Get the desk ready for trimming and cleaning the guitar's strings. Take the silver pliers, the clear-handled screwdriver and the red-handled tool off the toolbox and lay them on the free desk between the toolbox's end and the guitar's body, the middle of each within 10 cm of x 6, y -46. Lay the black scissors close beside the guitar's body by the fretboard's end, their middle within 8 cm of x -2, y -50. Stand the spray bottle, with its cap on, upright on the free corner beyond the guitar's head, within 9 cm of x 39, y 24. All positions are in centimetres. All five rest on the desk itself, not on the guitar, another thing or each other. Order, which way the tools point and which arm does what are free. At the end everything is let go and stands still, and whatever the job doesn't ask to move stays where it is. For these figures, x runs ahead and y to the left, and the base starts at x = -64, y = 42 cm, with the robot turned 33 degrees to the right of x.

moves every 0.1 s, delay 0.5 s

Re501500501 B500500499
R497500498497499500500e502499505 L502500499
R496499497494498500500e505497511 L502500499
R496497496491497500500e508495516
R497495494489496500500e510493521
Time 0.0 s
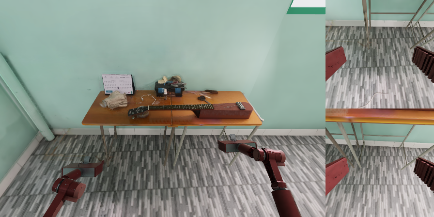C540 R597688399499566575600498504092e606653253 L401704375501568573600499500092e398655228 E500539

R498492492488496499500e512491523
R499491488486496499500e513489526
R501487485484495499500e514487528
R503483481484495498500e515485528
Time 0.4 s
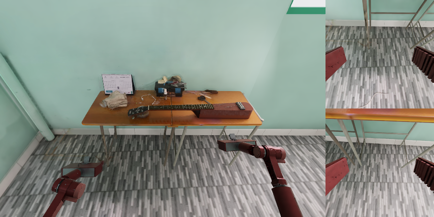C540 R596688398497572569600498506092e608651257 L401704375501568573600499500092e398655228 E500539

R505480476484495498500e515484527
R508478473483496498500e515483527
R510475472483496497500e515481527
R511471472484496497500e514481525
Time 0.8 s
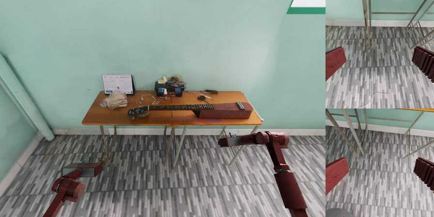C540 R596684393494585552599499514092e613647268 L401704375501568573600499500092e398655228 E500539

R511472470485497497500e513482521
R511473471486498497500e512483518
R510475474488498498500e511485516
R509478478490498498500e509487512
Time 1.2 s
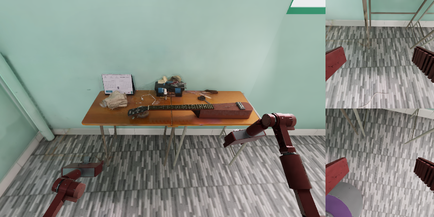C540 R599674382495596528598499521092e619640279 L401704375501568573600499500092e398655228 E500539

R507484483493499498500e506491508
R504491489496500499500e503495504
R501497496e501498502
hold
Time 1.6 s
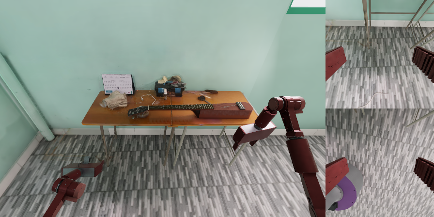C540 R604663370498600508597500526092e624633287 L401704375501568573600499500092e398655228 E500539

hold
R499500498
R499501498
hold
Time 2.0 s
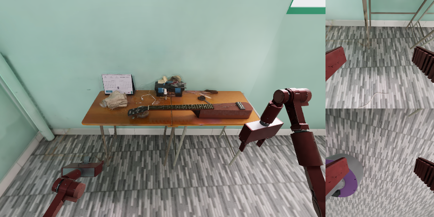C540 R607658366499600501596500527092e626630290 L401704375501568573600499500092e398655228 E500539

hold
L510498501500501500500e502500502
L537493504499503499500e508500508
L571486506499507498500e516500515
L600476505500510497500e524499521
L619466501500511497500e529497525
L630456494501512499500e533495529
L631446486503512500500e536493529
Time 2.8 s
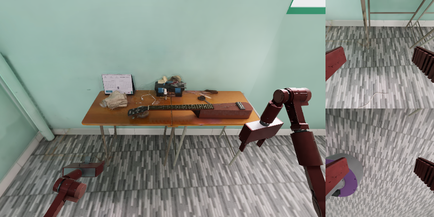C540 R606658366500600501596500527092e626630291 L412703376504570572600498496092e401655231 E500539

L626441477504512500500e538490528
L612440471505511500500e536489525
L596443467507509500500e532488521
L575450468507507501500e527489517
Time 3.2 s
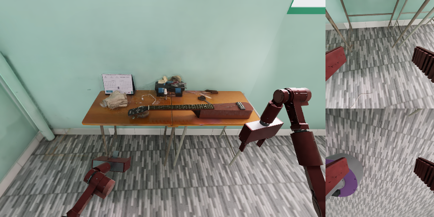C540 R607658366500600501596500527092e626630290 L457691377516569570598495482092e410654240 E500539

L556462473505506501500e522490513
L531478484503503500500e513494508
L511491494e505498503
L502498500
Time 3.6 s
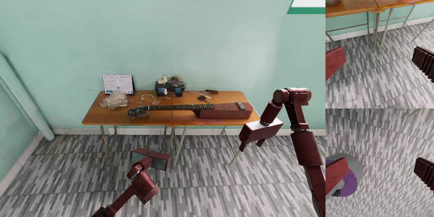C540 R607658366500600501596500527092e626630290 L506666366527564572594497467092e424650250 E500539

hold
hold
hold
hold
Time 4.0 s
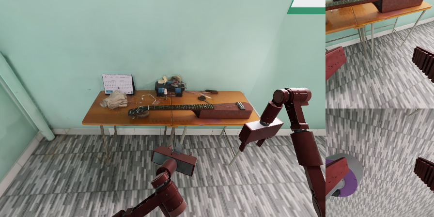C540 R607658366500600501596500527092e626630290 L522655359531561573592500462092e431647255 E500539

B505500500
B510499501
B515499502
B518499503
B519498503
B519498503
B519497504
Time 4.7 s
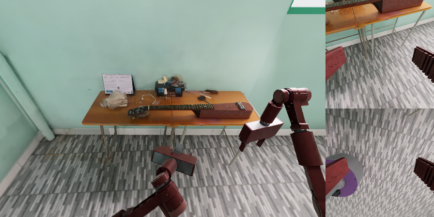C540 R606658367500600501596500527092e626630292 L522655360531560574592500462092e431647256 E500539

B520497504
B520497504
B520497504
B520497504
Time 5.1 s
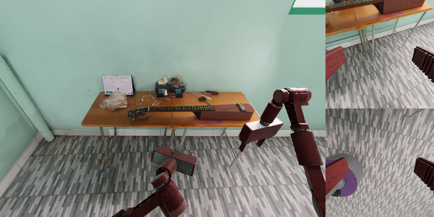C539 R609657367500600501596500527092e629629292 L524654360530560574593500462092e434646255 E500539

B520497503
B520497503
B519497504
B519497504
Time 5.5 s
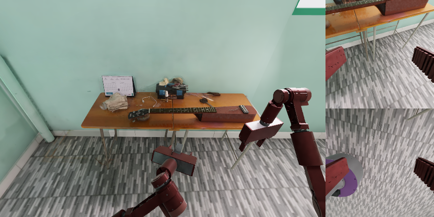C539 R605655367500600501596500527092e625627291 L520652360530560574592500462092e430644255 E500539

B519497504
B520497504
B520497504
B520497504
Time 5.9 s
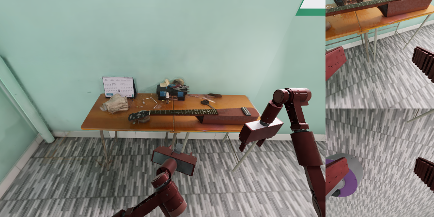C539 R604655365500600501596500528092e624626290 L519651358530560574593500463092e429644253 E500539

B520497504
B520497503
B519497503
B519497504
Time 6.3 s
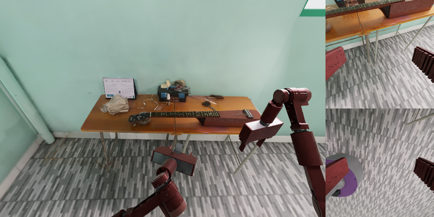C540 R609659372500600501596500528092e630631297 L524656364529560574593500463092e435648258 E500539

B519497504
B520497504
B520497504
B520497503
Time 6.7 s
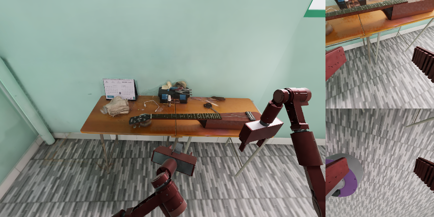C540 R607661363500600501596500528092e627632288 L522657356530560574593500463092e432650251 E500539

B520497504
B519496504
B519496504
B519496504
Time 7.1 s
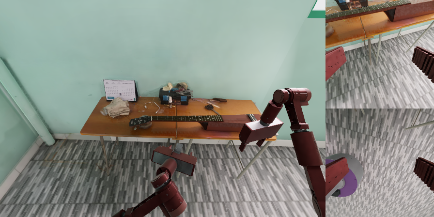C539 R608657369500600501596500527092e628629294 L523654362530560574593500462092e433646257 E500539

B520497503
B520497504
B520497504
B520497504
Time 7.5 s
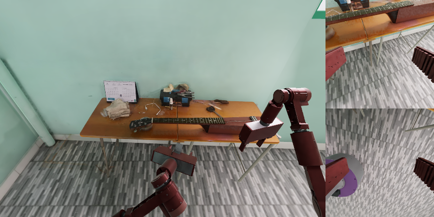C540 R602656367500600501596500526092e622627291 L517652360531560573592500461092e426644256 E500539

B519497504
B519497503
B519497503
B519497503
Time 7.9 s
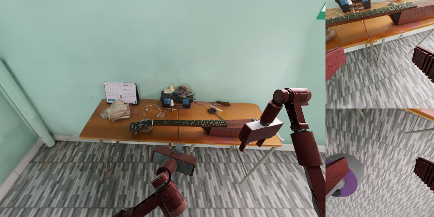C539 R612655371500600501596500528092e632627296 L527652363530560574593500463092e438644258 E500539

B520497504
B520497504
B520497504
B520497504
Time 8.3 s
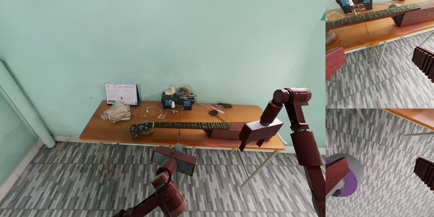C539 R604660367500600501596500528092e624631292 L519656360530560574593500463092e429648254 E500539

B520497504
B519497504
B519497504
B519497504
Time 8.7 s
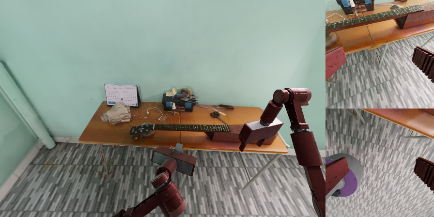C540 R608659368500600501596500528092e629630292 L523655360530560574593500463092e434647255 E500539

B519497504
B520496503
B520496504
B520496504
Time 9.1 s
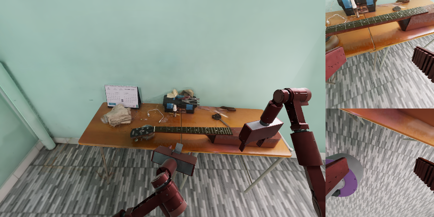C540 R607660366500600501596500527092e627631290 L522656359530560574592500462092e432649255 E500539

B520497504
B519497504
B519497503
B519497503
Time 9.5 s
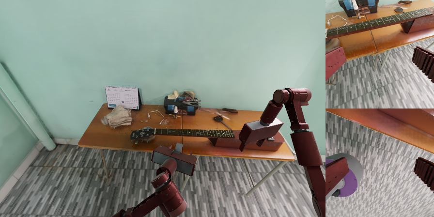C540 R605657364500600501596500527092e625628289 L520653358531560574592500462092e430645253 E500539

B520497504
B520497504
B520497504
B520497504
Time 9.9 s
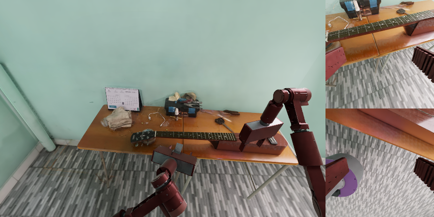C540 R607656364500600501596500528092e628628289 L522653357530560574593500462092e433645252 E500539

B519497504
B519497504
B519497503
B519497503
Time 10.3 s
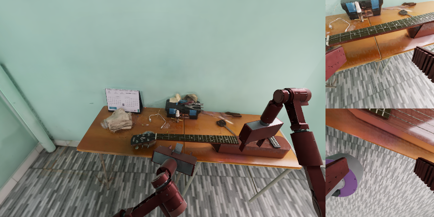C539 R604657366500600501596500527092e624629290 L519654359530560574593500462092e429646254 E500539

B520497504
B520498504
B520498504
B520498504
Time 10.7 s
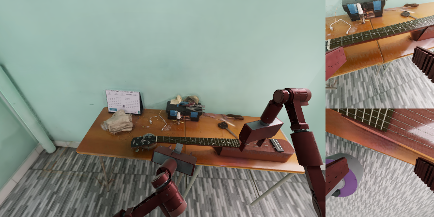C540 R606658368500600501596500528092e626629293 L521654360529560574593500463092e432646254 E500539

B520498504
B519498504
B519498503
B519498503
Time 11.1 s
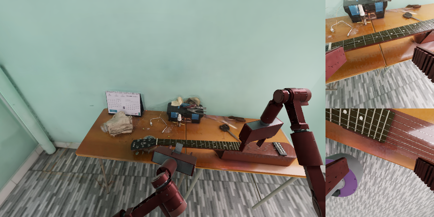C539 R607656366500600501596500527092e627627291 L522652360530560574592500462092e432645255 E500539

B520498503
B520498504
B520498504
B520499504
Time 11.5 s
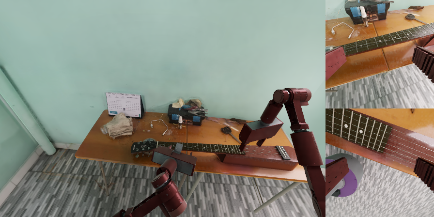C539 R606658368500600501596500527092e627629293 L521654361530560574593500462092e432647256 E500539

B520499504
B520499504
B520499504
B519499504
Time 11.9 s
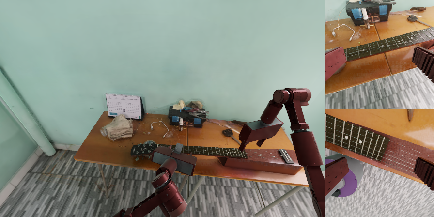C540 R604657367500600501596500527092e624629292 L519654360530560574593500462092e429646255 E500539

B519500504
B519500503
B520500503
B520500504
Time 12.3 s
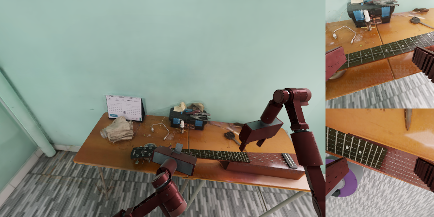C540 R607657365500600501596500527092e628629290 L522654359530560574593500462092e433646253 E500539

B520500504
B520500504
B520500504
B520500504
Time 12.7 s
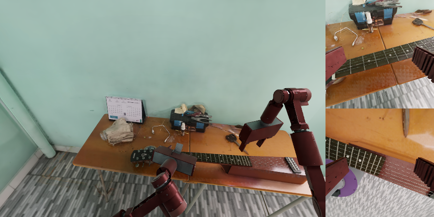C540 R605658367500600501596500527092e625629292 L520654360530560574593500462092e430647255 E500539

B520499504
B520499503
B520499504
B520500504
